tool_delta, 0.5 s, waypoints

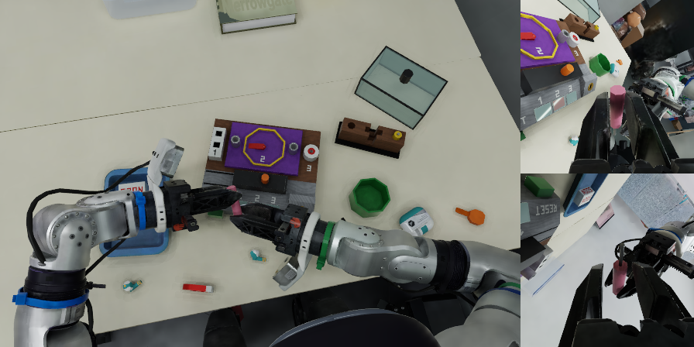R -27 549 142, -93 17 34, -36 -70 -62, 23. L -40 530 165, 91 32 27, 41 -77 -50, 11. Camera 686, 0 94 35, 100 0 0

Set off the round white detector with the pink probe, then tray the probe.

R500501473499501500501 L500496491497498498489
